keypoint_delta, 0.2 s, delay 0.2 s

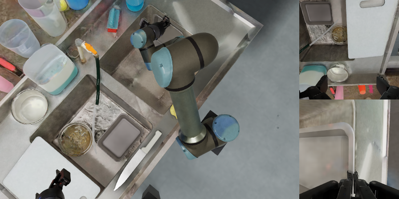R 99 1265 704, 49 62 62, 39 -79 48, 4. L -324 874 -79, -39 87 32, -64 -1 -76, 88. Camera 1575, 0 98 22, 100 0 0

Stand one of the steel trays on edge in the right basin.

R500505500502496502498503498
